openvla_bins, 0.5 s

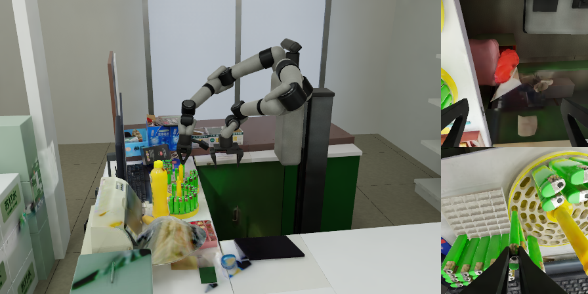R -171 67 1901, -11 94 33, 1 34 -94, 9. L 27 79 1757, 3 94 34, 99 -7 10, 89. Camera 830, 0 -94 -34

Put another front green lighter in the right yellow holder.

128 136 131 128 128 128 6 128 128 128 128 128 128 253
